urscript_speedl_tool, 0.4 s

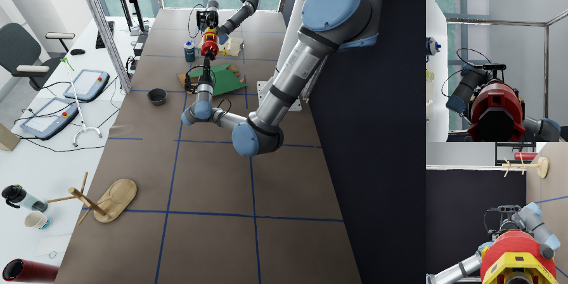R -2 652 1195, -4 8 -100, 0 100 8, 71. L -19 678 972, 6 -12 99, 0 -99 -12, 70. Camera 1008, 1 82 57, 100 -1 0

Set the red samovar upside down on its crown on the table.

speedl(in_tool([-0.001, 0.000, 0.001, 0.00, 0.00, 0.00]), a=5) # right
rq_move(165) # right
speedl(in_tool([-0.001, 0.000, 0.000, 0.00, 0.00, 0.00]), a=5) # left
rq_move(52) # left
